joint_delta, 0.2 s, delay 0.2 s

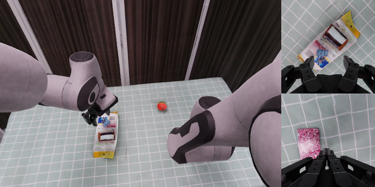R joints -1 -2 1 -167 0 166 51, 339 -248 54, 1 0 -100, -100 10 -1, 1. L joints -12 5 -3 -139 0 144 73, 472 117 131, 0 -1 -100, -73 68 -1, 62. Camera 9 -36 809, 66 -2 -75, -4 -100 -1

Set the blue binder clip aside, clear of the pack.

R497527498509495512507499 L496546497531512512520499
